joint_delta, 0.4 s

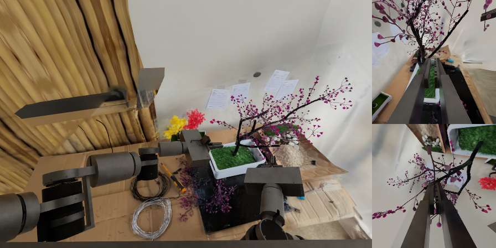R joints 102 -96 19 95 -63 -103 50, 402 -299 377, 84 -41 -34, 23 86 -46, 2. L joints -125 -115 165 -18 15 -26 -42, 503 -135 321, 26 -93 -27, -96 -27 1, 6. Torso joints 56. Base. Camera 77 -3 911, 68 0 -73, 0 -100 -1

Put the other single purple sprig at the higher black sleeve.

R499489488479427509651498 B500500500
